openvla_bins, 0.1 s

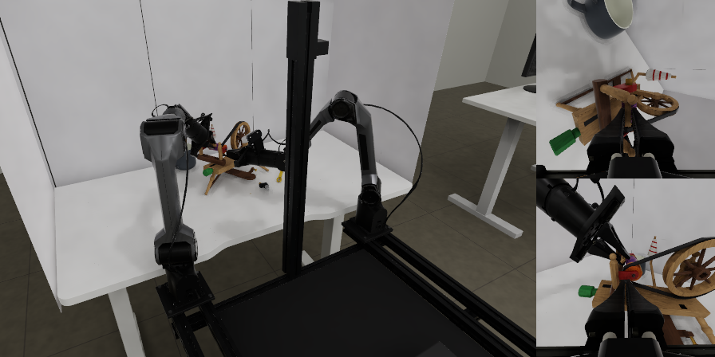R -131 -87 1266, -88 -14 45, 46 -43 77, 0. L -200 -120 1280, 33 29 90, 33 -93 18, 11. Camera 705, 0 -87 -50

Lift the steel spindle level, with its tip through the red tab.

129 128 127 128 128 128 0 128 128 128 128 128 128 10
